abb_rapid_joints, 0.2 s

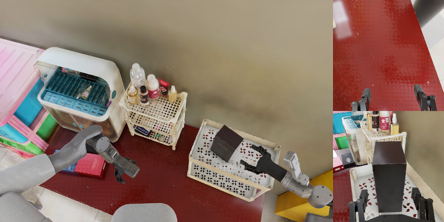R joints -36 47 55 -110 49 23 70, 344 -351 405, 65 74 -18, 75 -66 0, 72. L joints -119 48 130 -107 -43 4 -65, 322 126 243, -24 -35 -91, -82 57 0, 72. Camera 34 -49 1290, 50 1 -87, -1 -100 -2
T_ROB_R: MoveAbsJ [-35.9,46.6,55.1,-109.8,49.0,23.1,69.6], vmax, fine, tool0;
T_ROB_R: g_MoveTo 71.8;
T_ROB_L: MoveAbsJ [-119.0,48.1,129.5,-106.7,-43.0,4.0,-65.1], vmax, fine, tool0;
T_ROB_L: g_MoveTo 72.0;

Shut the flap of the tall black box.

T_ROB_R: MoveAbsJ [-42.4,48.2,61.1,-108.4,52.9,22.1,70.8], vmax, fine, tool0;
T_ROB_R: g_MoveTo 72.4;
T_ROB_L: g_MoveTo 72.4;
